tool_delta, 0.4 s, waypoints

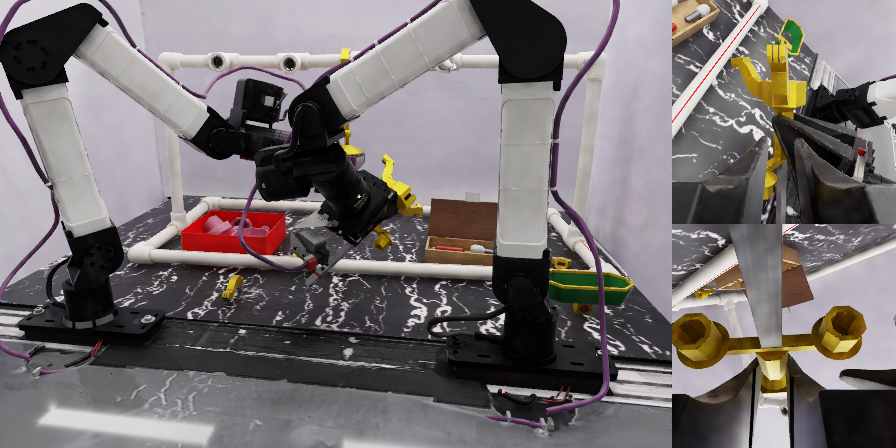R 77 226 760, 36 67 65, -69 -28 67, 20. L 36 188 787, 98 19 3, 14 -62 -77, 24. Camera 383, 0 31 95, 100 0 0

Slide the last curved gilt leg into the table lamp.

R502503500499500500485 L531507484510501495502
